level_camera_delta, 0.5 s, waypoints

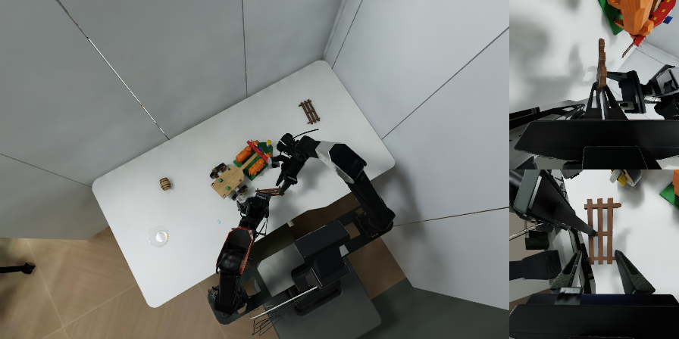R 97 1372 236, -47 60 -65, -11 69 72, 55. L 59 1375 206, 40 62 67, -3 -73 69, 6. Camera 1462, 0 98 22, 100 0 0

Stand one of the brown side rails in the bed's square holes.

R516478527501502500501 L500500500500500500494
